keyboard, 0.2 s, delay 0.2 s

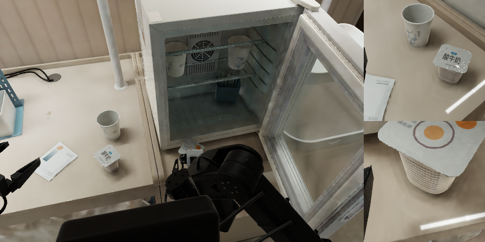R 31 674 443, -2 33 94, 100 0 2, 82. L -349 471 330, 42 20 89, 91 0 -42, 91. Camera 731, 0 74 67, 100 0 0

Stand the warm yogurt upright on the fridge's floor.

R> a1 f6 w15 x14
